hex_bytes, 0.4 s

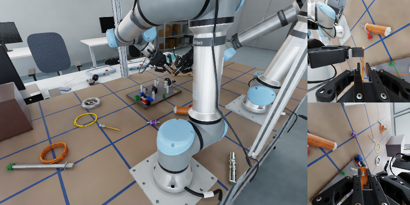R 124 341 858, -70 71 -11, -70 -70 -11, 17. L 102 341 898, 70 70 11, -69 71 -11, 20. Camera 579, -1 54 84, 100 1 0

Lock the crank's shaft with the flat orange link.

800800800800800800FFE807804815800800800C3D
